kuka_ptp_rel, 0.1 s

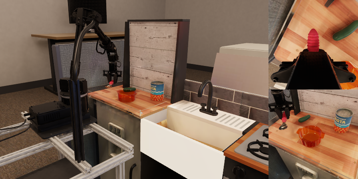R joints 30 20 15 0 55 -6, 290 173 62, -1 -1 -100, 60 -80 0, 21. Camera -329 -728 346, 62 73 -29, 76 -65 0

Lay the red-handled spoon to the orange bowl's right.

PTP_REL {A1 -2.04, A2 -1.45, A3 1.42, A4 -0.01, A5 0.02, A6 -1.42}
GRIP(10.0)
